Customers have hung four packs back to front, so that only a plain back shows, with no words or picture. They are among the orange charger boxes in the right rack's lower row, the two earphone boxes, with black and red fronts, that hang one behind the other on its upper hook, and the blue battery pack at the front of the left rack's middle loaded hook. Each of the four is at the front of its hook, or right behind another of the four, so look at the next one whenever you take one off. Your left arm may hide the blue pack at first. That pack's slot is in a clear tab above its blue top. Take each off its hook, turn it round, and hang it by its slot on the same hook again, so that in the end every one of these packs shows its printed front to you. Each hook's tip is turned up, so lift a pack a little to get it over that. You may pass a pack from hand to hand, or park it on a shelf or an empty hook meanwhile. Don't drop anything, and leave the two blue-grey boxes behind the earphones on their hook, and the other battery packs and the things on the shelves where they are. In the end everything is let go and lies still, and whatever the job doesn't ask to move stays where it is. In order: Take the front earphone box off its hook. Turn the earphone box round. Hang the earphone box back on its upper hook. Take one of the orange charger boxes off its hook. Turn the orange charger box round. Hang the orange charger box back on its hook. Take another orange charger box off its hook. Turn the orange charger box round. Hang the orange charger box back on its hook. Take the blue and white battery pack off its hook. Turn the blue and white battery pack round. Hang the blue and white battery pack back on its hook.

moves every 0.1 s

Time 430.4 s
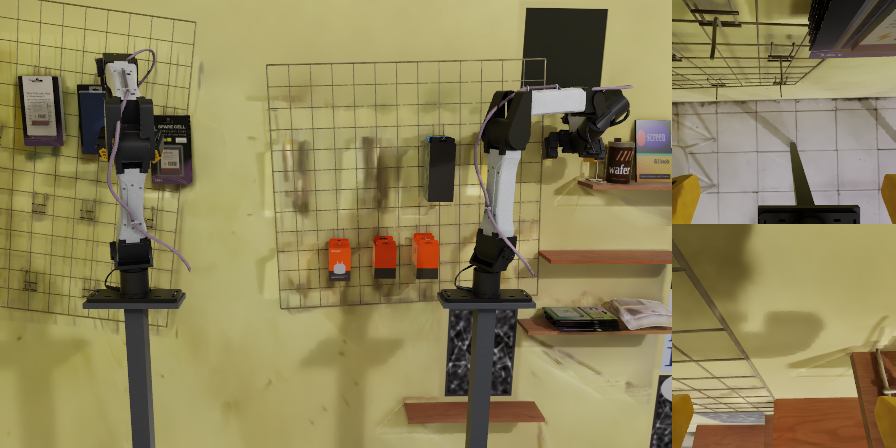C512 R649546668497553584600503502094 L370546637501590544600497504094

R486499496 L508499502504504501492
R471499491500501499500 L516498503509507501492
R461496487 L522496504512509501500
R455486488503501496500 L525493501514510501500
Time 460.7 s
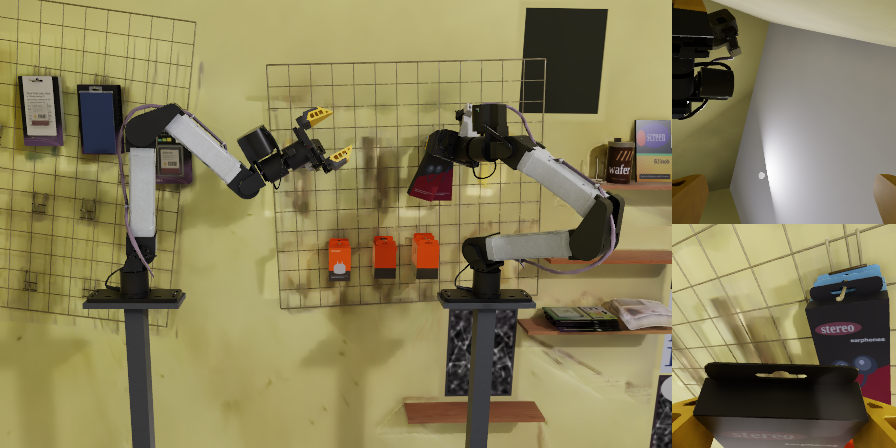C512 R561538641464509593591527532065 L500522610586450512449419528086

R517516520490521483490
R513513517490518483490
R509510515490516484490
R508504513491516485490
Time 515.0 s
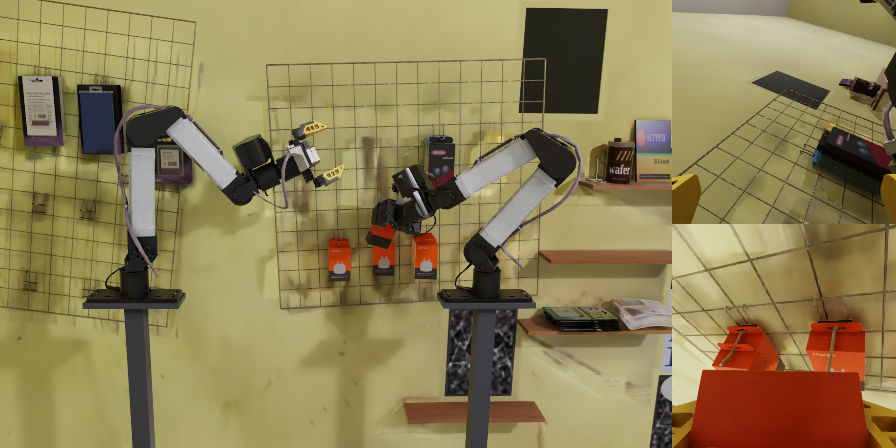C512 R527586646460537584590531530055 L496532619591461515542589479093

R475479484505470507490
R474477483505470507490
R472475481506469507490
R471473480507468508490
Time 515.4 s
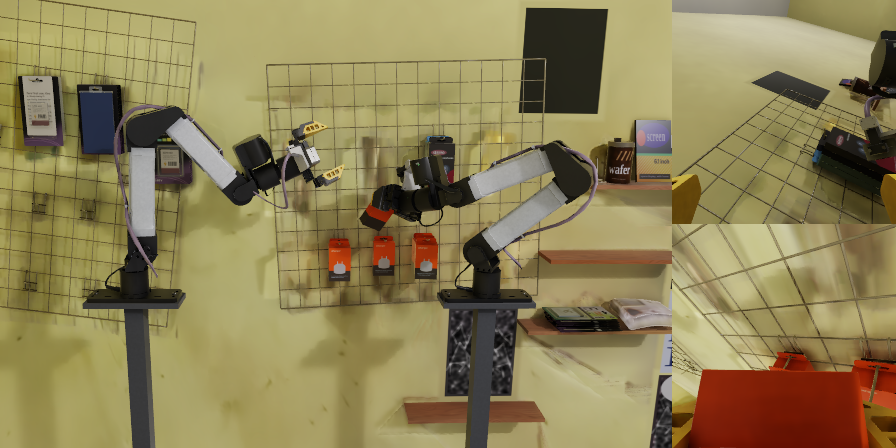C512 R524574645442522579579540547055 L496532619591461515542589479093

R471472479508467508490
R471472477509467508490
R471471475509466508490
R472469474510466508490
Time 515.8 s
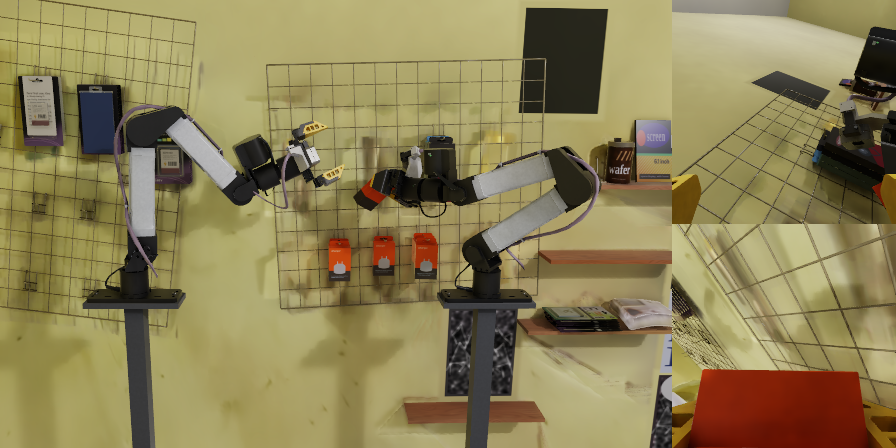C512 R521561644427504568563544564055 L496532619591461515542589479093

R473466473510466509490
R473462471511466509490
R474459470512466510490
R475457471512466510490
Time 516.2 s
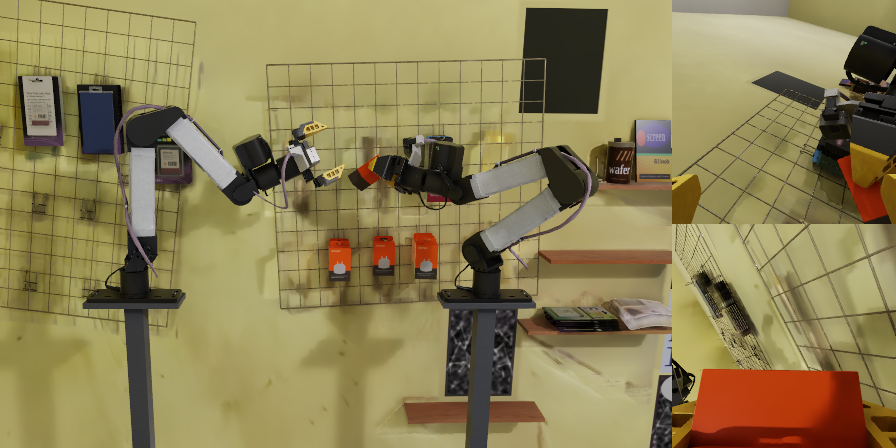C512 R517548641416484552542543580055 L496532619591461515542589479093

R478456471512466510490
R480461471510468507490 L488506504498498500500
R482469473509471504490 L478510508497496501500
R485476475508474503490 L472513510497496502500
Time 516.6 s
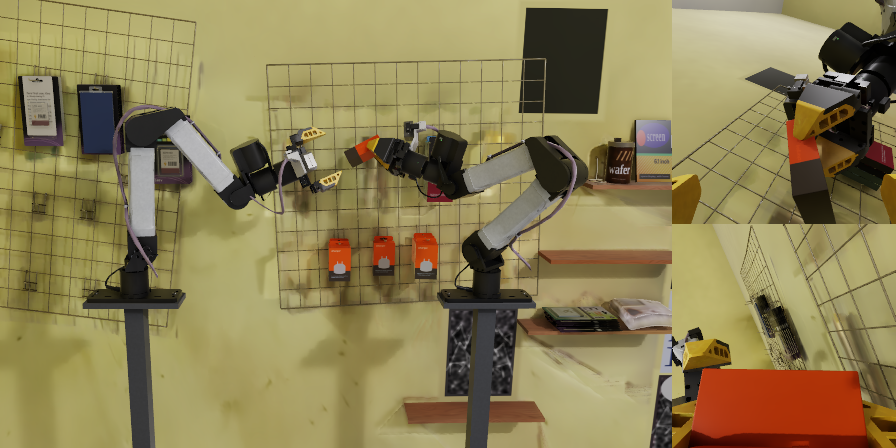C512 R514535636411468533520538590055 L494537620592464516539590478093

R487481479507478502490 L471503510497495499500
R488484481506480500490 L478494506498497497500
R489486483506481499490 L487492503499498497500
R491485484506483500490 L491492504499498498500
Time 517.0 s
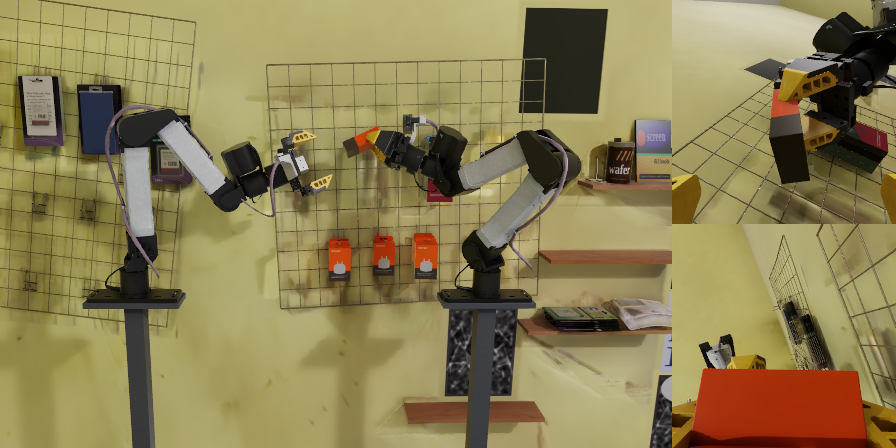C512 R513530634410462522508536593055 L489538621592465518539589478093

R491488485506484499490 L492493504
R491491486506486498490 L492493504499498498500
R491492487506487498490 L492493504
R492491488506487498490 L494494503
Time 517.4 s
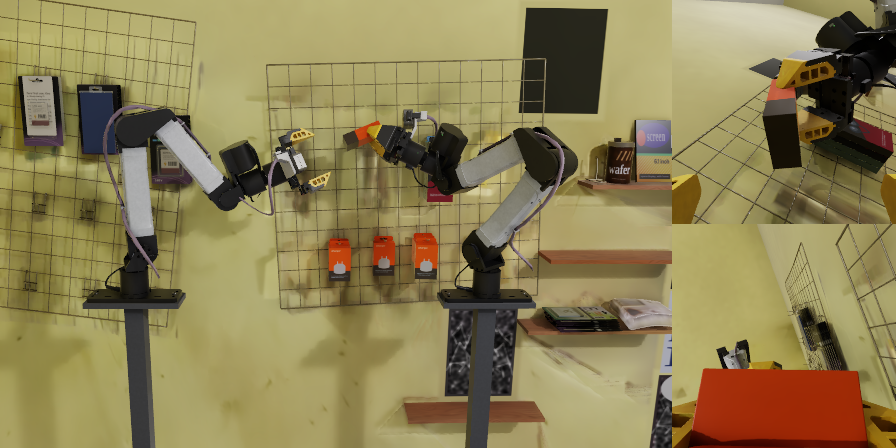C512 R512526632410459516501534594055 L488537621591463519540589478093

R492492489506487498490 L497497503
R492495490506488497490 L499501503
R492499491505490496490 L500503502
R492501492505491495490 L500502501
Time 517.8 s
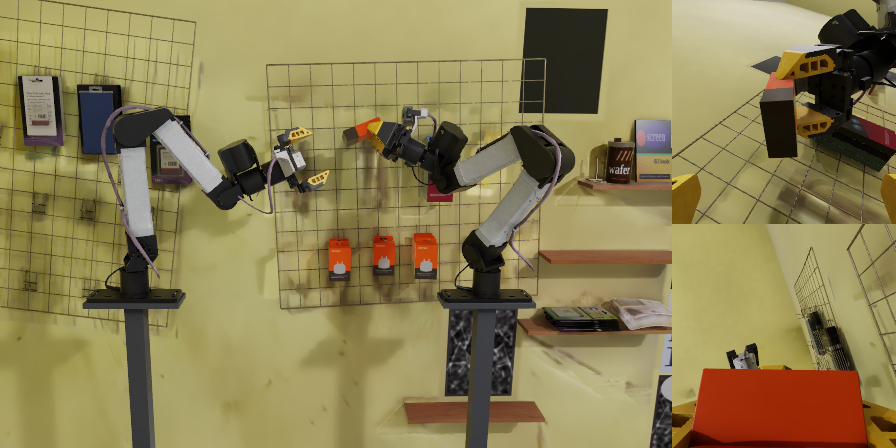C512 R512524631411457513497533594055 L487536622591463520541589478093

R493501492505491496490
R493501492505492496490
R492501493505492495490
R493502492504493495490
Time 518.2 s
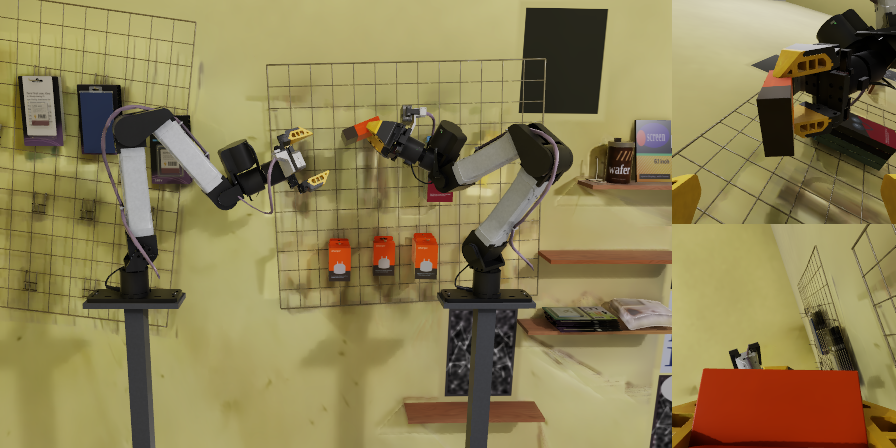C512 R512524631410457510495532595055 L487536622591463520541588478093

R495503492504493496490
R497504492503495497490
R498503494502496498490
R499501496
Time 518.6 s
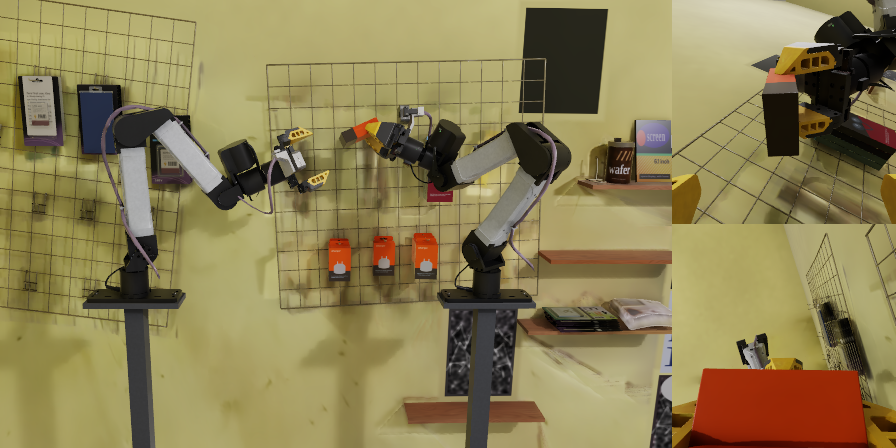C512 R511525629409460505491531595055 L487536622591463520541588478093

R500500498
hold
hold
hold
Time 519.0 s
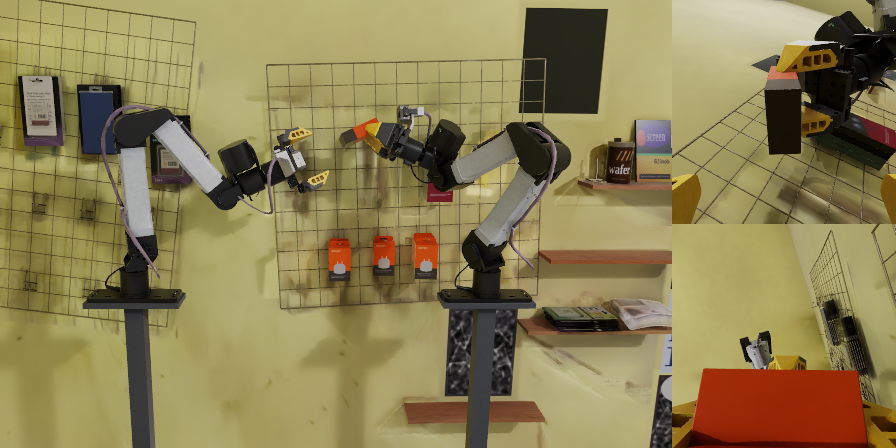C512 R511525629409460503490530595055 L487536622591463520541588478093

hold
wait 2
L511494503
L521488506501500499500
L530479508
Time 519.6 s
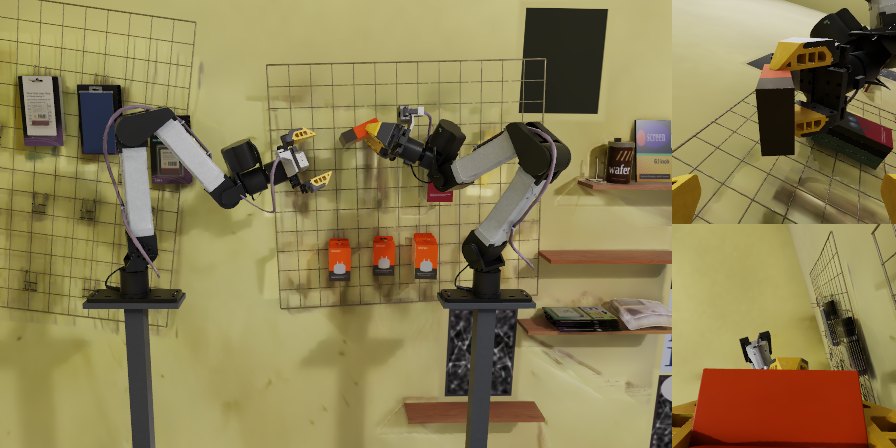C512 R511525629409460503490530595055 L490536623591465521540589477093

L533475509501499496500
L525480507501499497500
L522483505
L522485502
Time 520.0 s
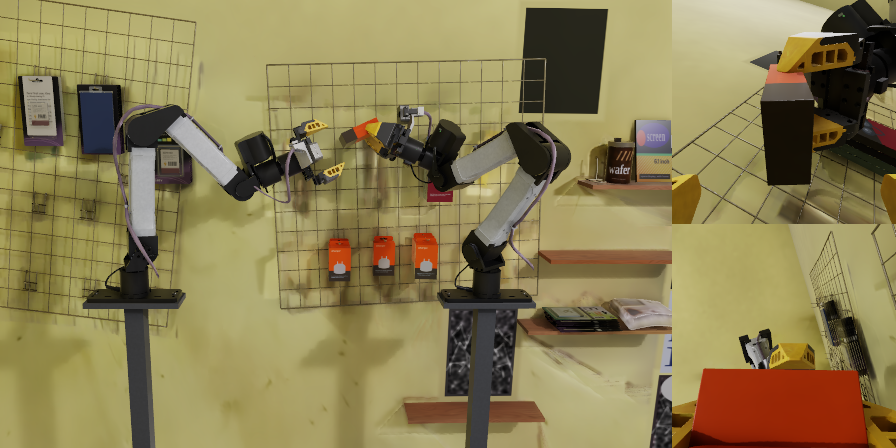C512 R511525629409460504491530595055 L497532626590464522541588478093

L523485501
L520487501
L518489501
L516489500
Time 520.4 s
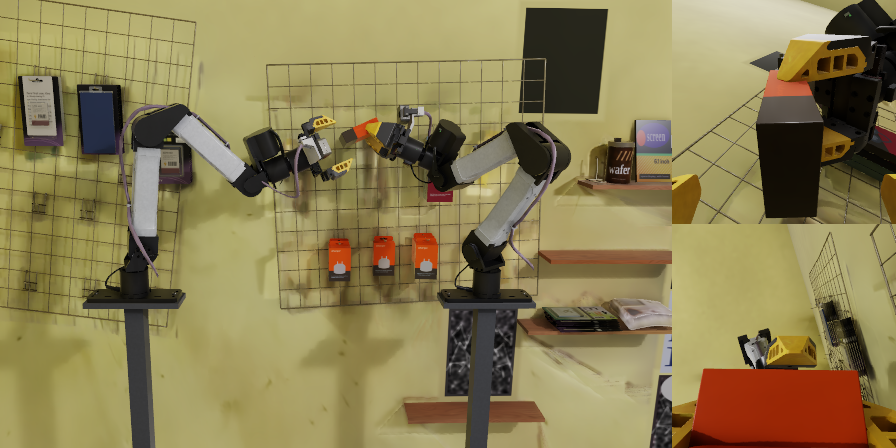C512 R511525629409459504491530595055 L501529628590463522541588478093

L513491499
L513491498502500498474
L514491499502500498474
L515491499502500499488
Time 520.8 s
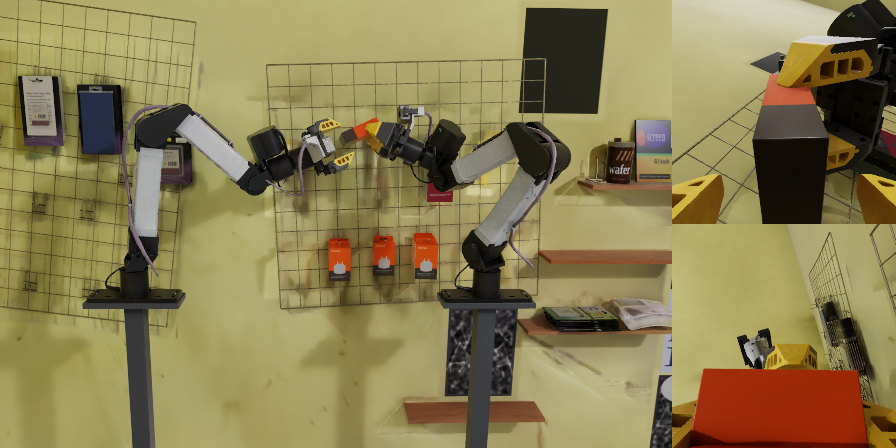C512 R511525629409459504491530595055 L503529628590463522542588478069

L513491499
L510491498502500498482
L509492498502500498482
L508494498501500498491
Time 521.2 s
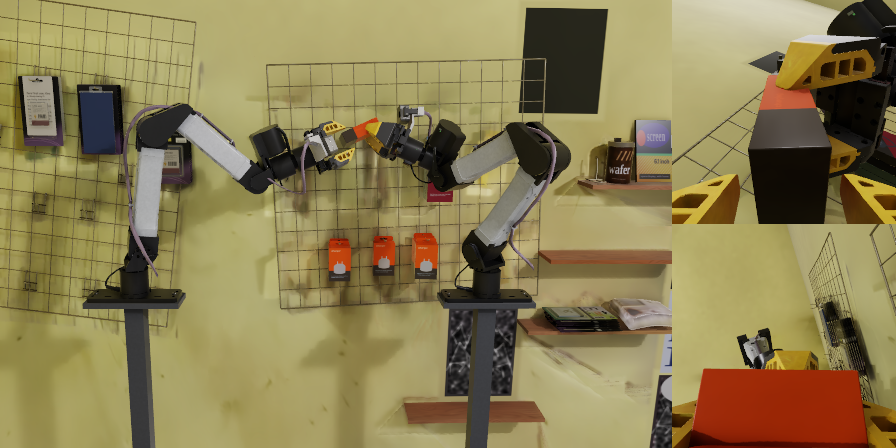C512 R511525629409459504491530595055 L504528628590464523541588478051

L508494498
L508493497
L508493497
L505494498502501499465
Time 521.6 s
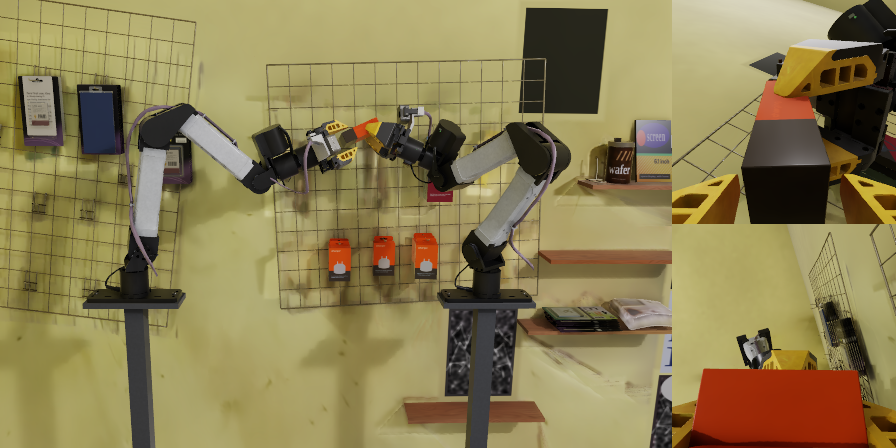C512 R511525629409459504491530595055 L506527628590463522542588478042

L502496499501500499465
L501497500501500499483
L501498500501500500493
L501498500501500500493
L500498500501500500493
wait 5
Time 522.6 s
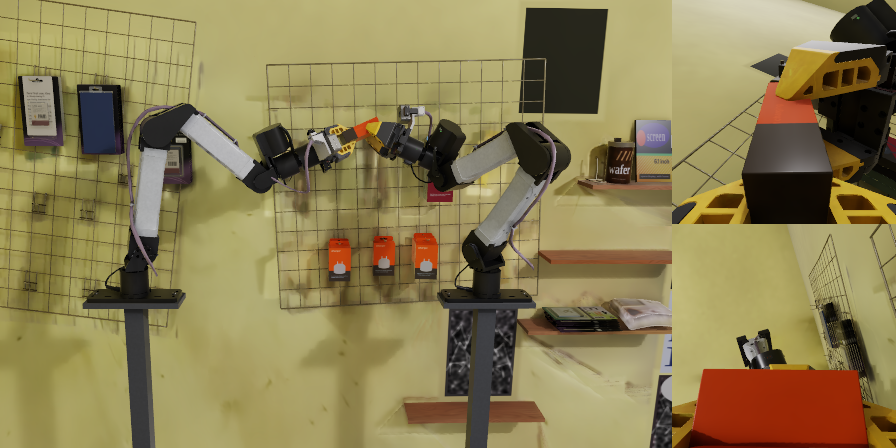C512 R511524629409459504491529595055 L506527628590462522542588479024

R499501500500500499539
R499501500500500499539
R500500499500500500522
L500503499
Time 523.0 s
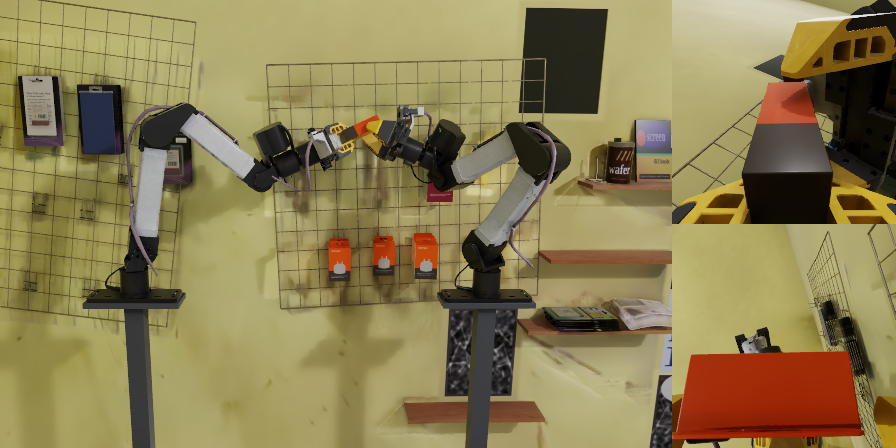C512 R511525629409460505491530595093 L506526628590461522543588481024

L500503499
L500503499
R505509497 L500503499
R509517495 L500503500
R509521495 L500503500
R508526497497499497500 L500503500486507497490
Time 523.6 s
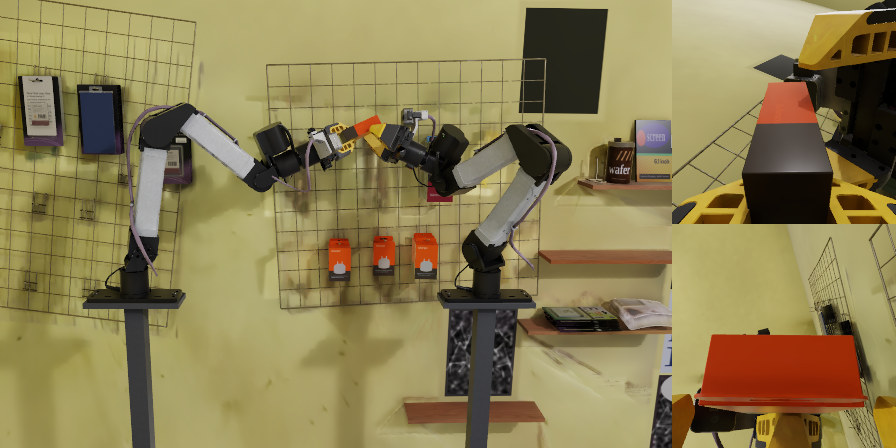C512 R513527628410457505492528596093 L506526628590461522543588479023

R508525496498499498500 L500503500477511495490
R507525494498498498500 L500503500472513494504
R505523494497497497500 L499503500473513494500
R504521495497497497500 L499503500476511495500
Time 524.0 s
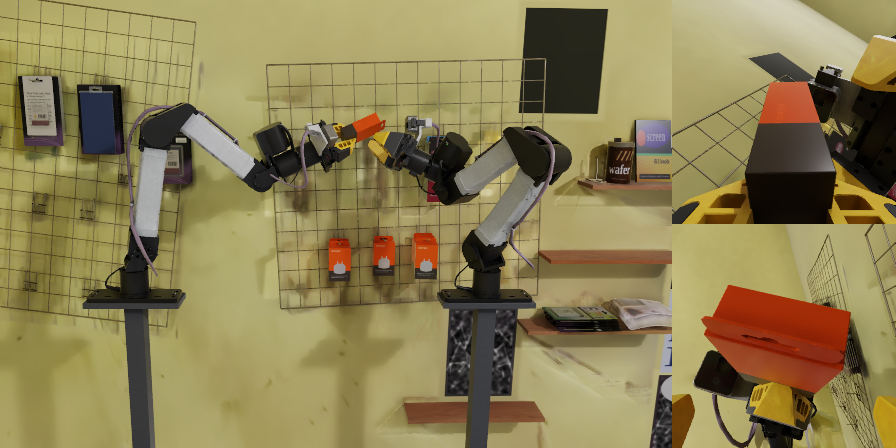C512 R515531628410457505492527596093 L506526628590461522544577454022

R503516496497498497500 L499503500464517492500
R501514497497498497500 L499503501451523489500
R501512497498498497500 L499503500439528487500
R500513498497498497500 L499503500433531485500
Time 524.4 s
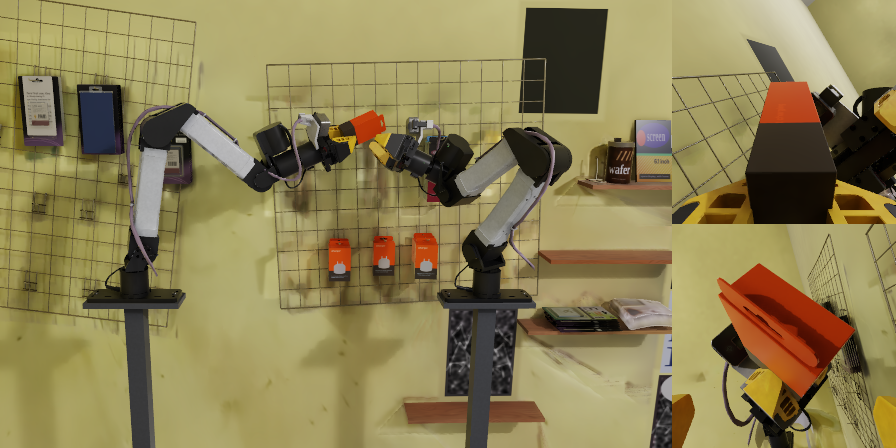C512 R516531627410457505492527596093 L506525628590461521538542417022

R500513498497498497500 L499502500430532484500
R500513498497498497500 L499503501429533484500
R500509498498498498500 L499503501429533484500
R501505498 L499503501428533484500
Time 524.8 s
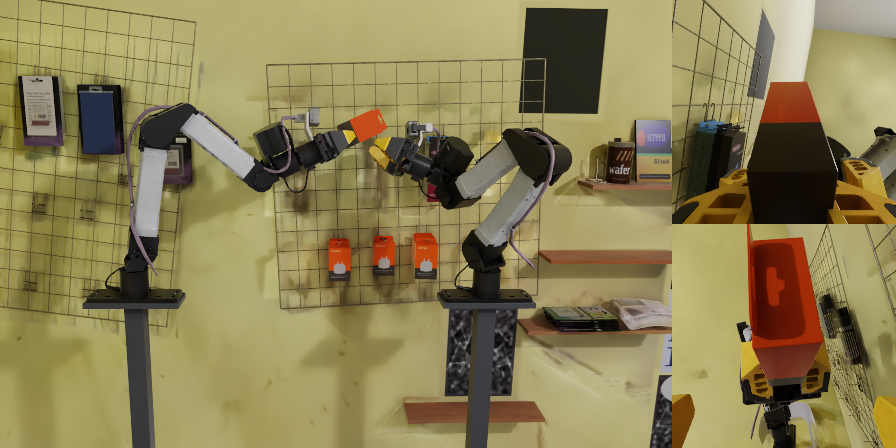C512 R516534627409459505492529595093 L506525629589460521510473404022

R499500499 L499503501428533484500
R498496501 L499502501428533484500
R498495501 L499503501448524489500
R497492502 L499503501449524489500
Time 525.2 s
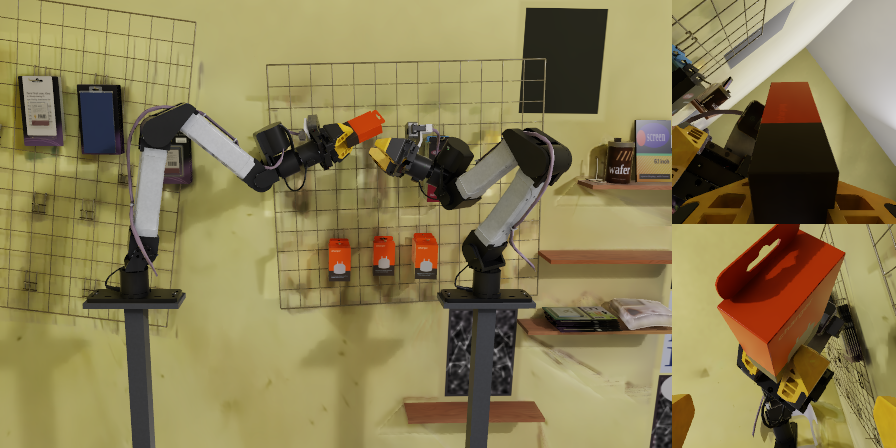C512 R516535627409460505491531595093 L506526629589459522478422441022

R495489502 L499503501445525488500
R496488501 L500503500437529486500
R498486501503500502500 L500503500432531485500
R498487501503501502500 L499503502450523489500
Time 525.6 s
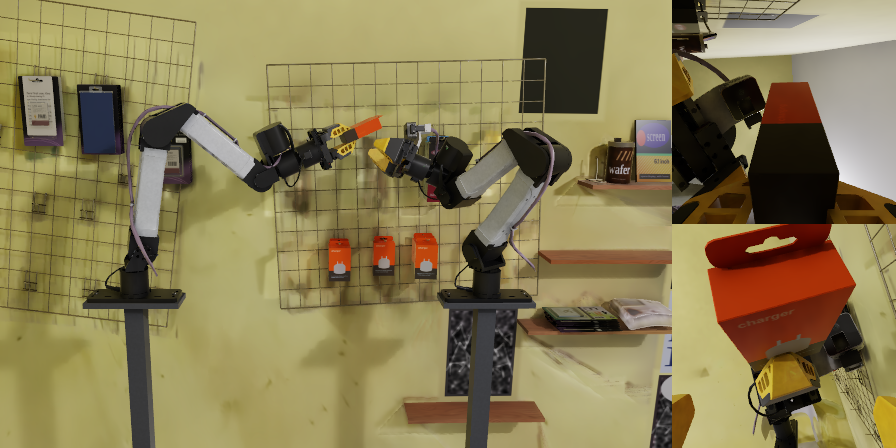C512 R515535627408461505492532594093 L506526629588459522458409501022

R498487500503500502500 L499503502469514493500
R498487500503500502500 L499503502485507497500
R499487500503501502500 L500503501493503499500
R499491500 L500504501
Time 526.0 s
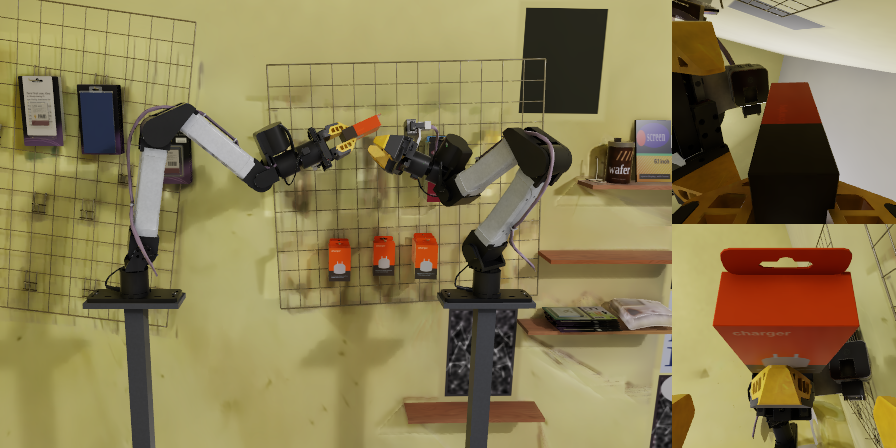C512 R515533628408460505492531595093 L506526629588459523454414522022

R499495500 L500503501
R500495499 L500503501
R500497500 L500503500
L500503500
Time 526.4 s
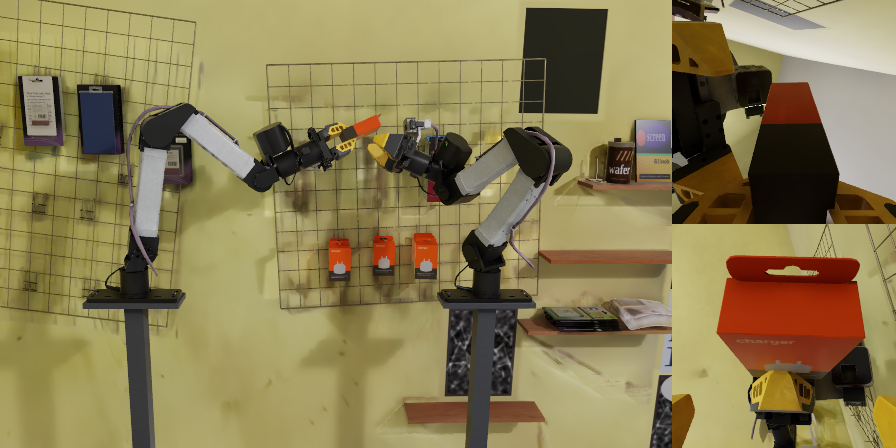C512 R515532628409460505492530595093 L506526629588459523454414523022

L500503500
L500503500
L500503499
L500502499
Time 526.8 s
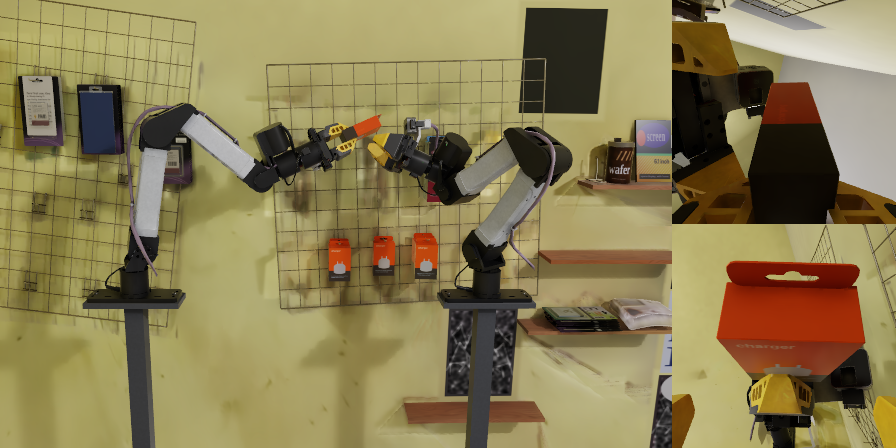C512 R515532628409459505492530595093 L506527629588459523454414524022

L499502500
hold
hold
hold
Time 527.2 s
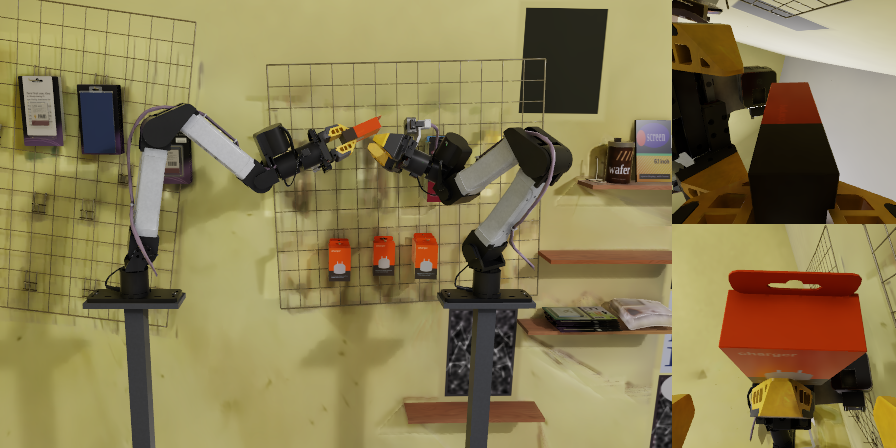C512 R515532628409459505492530595093 L506527629589460523455414523022

hold
R494487505
R487475511
R488474510
R491485507
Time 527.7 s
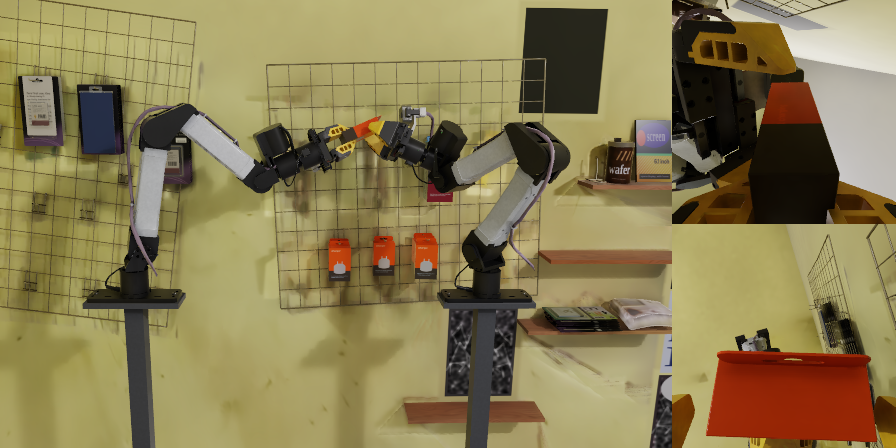C512 R512525630409459504491529595093 L506527629589460523455414523022

R495497504
R497501504
R498502504
R498503504
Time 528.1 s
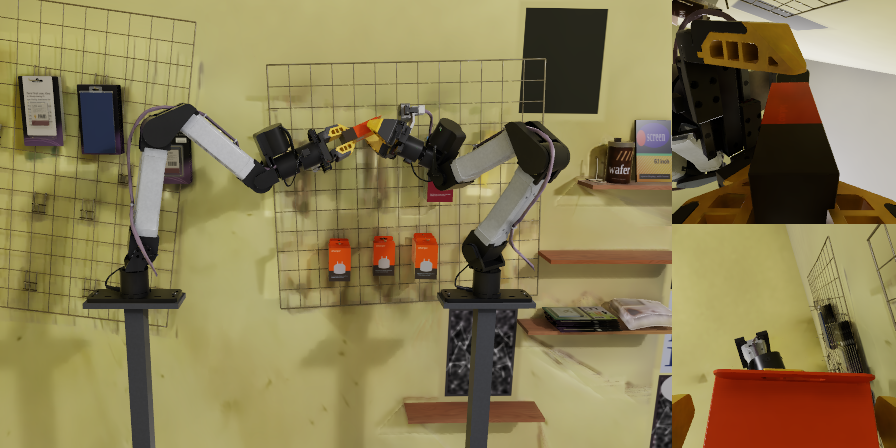C512 R511524630409459505492529595093 L506527629589460523455414523022

R498502503499500499480
R499502503499500500480
R499502502500500500490
R500502501
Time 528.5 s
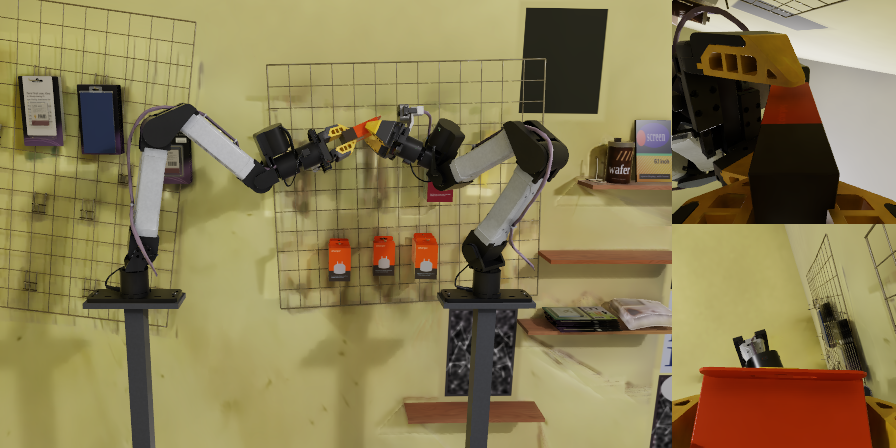C512 R510524631409460505492530595073 L506527629589460523455414523022

R500501501
hold
R501501500500500500472
R501501500500500500472
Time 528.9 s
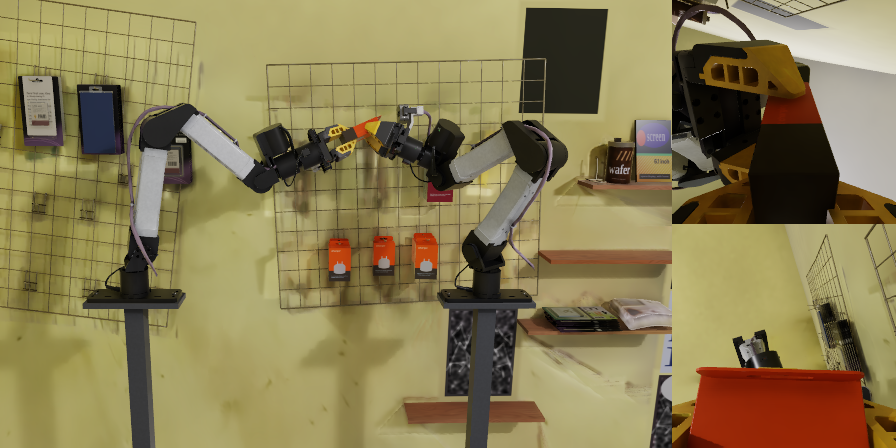C512 R510524631409459505492530595057 L506527629589460523455414523022

R501500500500500500487
R500500499500500500490
R500501499500500500490
R501500500500500500490
L500499500500500500540
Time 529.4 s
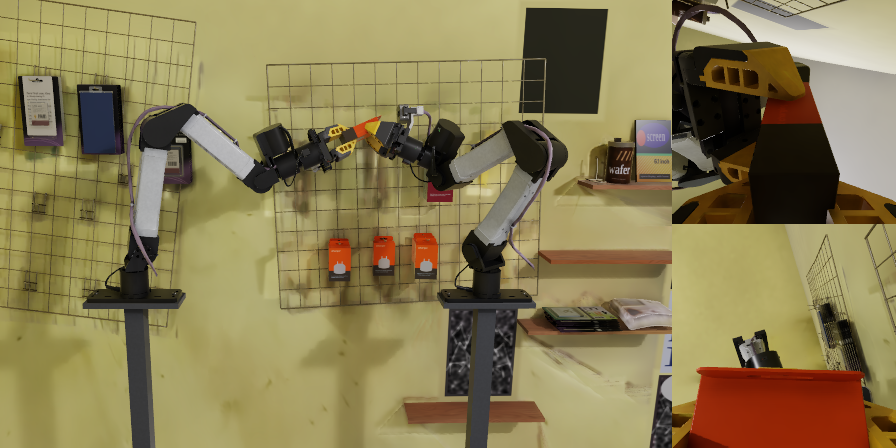C512 R510524631409459505492530595055 L506527629589460523455414523031

L500500500500500500540
L500500500500500500538
L500500500500500500518
L500500500500500500509
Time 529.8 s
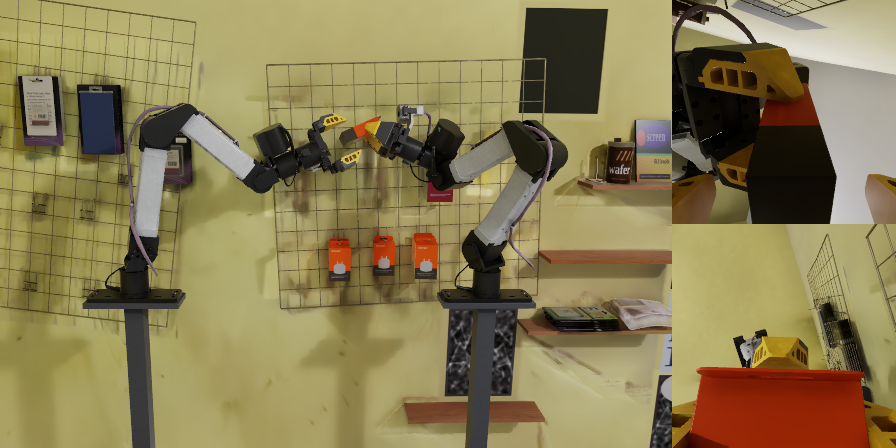C512 R510524631409459504491529595055 L506527629589460523455414523077

hold
hold
hold
R504499500 L487506497500500500517
R507497501 L474512493500500500517
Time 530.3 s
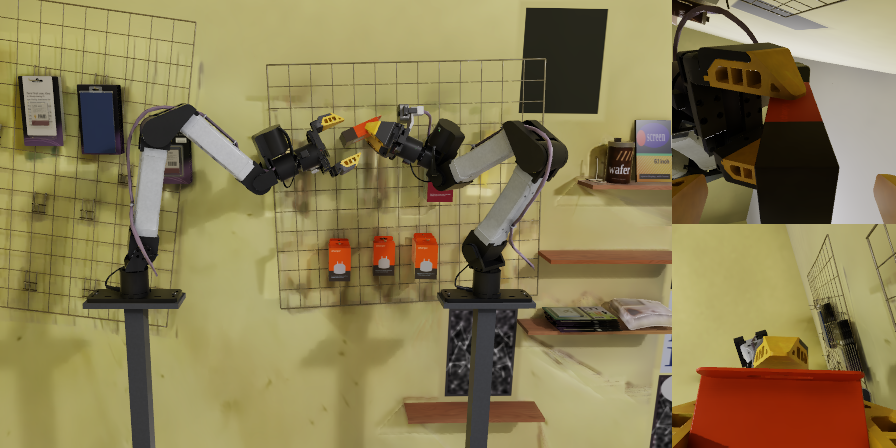C512 R511524631409459505492529595055 L505529628589460523455414523090

R510496502 L464516491500500500508
R509503501496503498490 L459510491
R506509500493506497490 L458509493
R505513501491510496490 L458511494
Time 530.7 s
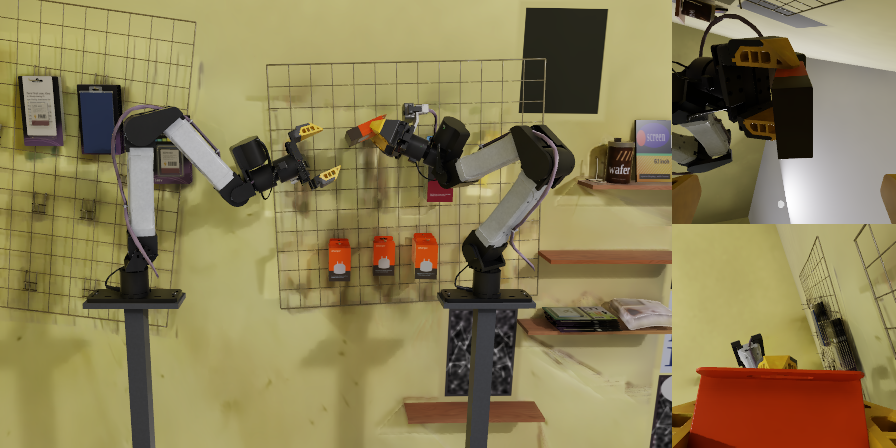C512 R514524631408462510496534594055 L492535624589460522455414523093

R503511504494509498490 L473507497
R504522506494512496490 L486501500
R504536508491515492490 L495497502
R506547507490518489490 L496497503
